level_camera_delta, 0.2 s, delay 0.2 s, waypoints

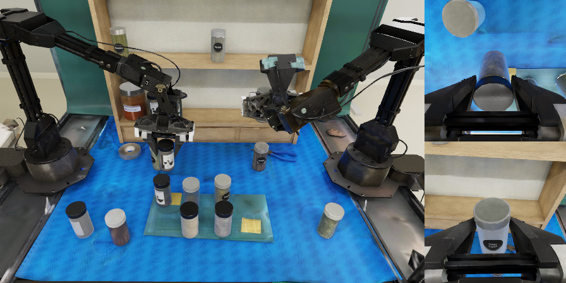R 148 338 657, -5 28 96, 100 -5 6, 41. L -119 481 602, -5 100 3, 100 5 -4, 42. Camera 603, 1 59 81, 100 -2 0

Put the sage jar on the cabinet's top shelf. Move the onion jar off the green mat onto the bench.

R505470530501504500490 L524507509498498501490
